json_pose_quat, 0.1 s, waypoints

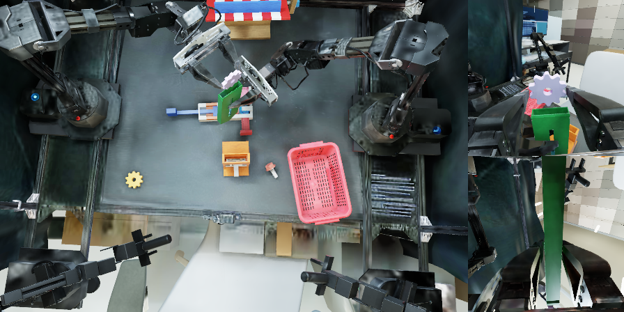R -16 10 212, -67 74 -5, -74 -67 1, 17. L 2 9 326, -73 -68 7, -68 73 8, 52. Camera -311 -21 1048, 18 1 -98, 6 -100 0
{"right": {"position": [-0.016, 0.010, 0.212], "rotation": [0.274, -0.662, 0.298, 0.631], "gripper": 0.017}, "left": {"position": [0.002, 0.009, 0.326], "rotation": [0.690, 0.278, -0.624, 0.240], "gripper": 0.052}}

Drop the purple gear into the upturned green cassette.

{"right": {"position": [-0.017, 0.010, 0.212], "rotation": [0.273, -0.663, 0.294, 0.632], "gripper": 0.002}, "left": {"position": [-0.004, 0.010, 0.311], "rotation": [0.695, 0.284, -0.622, 0.222], "gripper": 0.039}}
